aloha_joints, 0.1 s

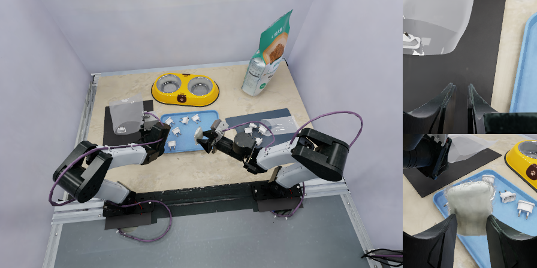R joints 55 78 12 65 1 -1, 213 -10 143, 59 80 -2, 81 -59 1, 34. L joints -38 82 26 11 -52 -20, 297 231 54, 82 36 -44, 25 -93 -28, 12. Camera -190 12 889, 49 -3 -87, -10 -99 -2
[-0.671, 1.430, 0.451, 0.194, -0.912, -0.357, 0.15, 0.967, 1.353, 0.212, 1.131, 0.016, -0.012, 0.40]

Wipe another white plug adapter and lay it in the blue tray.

[-0.425, 1.595, 0.217, 0.907, -0.861, 0.097, 0.14, 0.967, 1.353, 0.212, 1.131, 0.016, -0.012, 0.00]
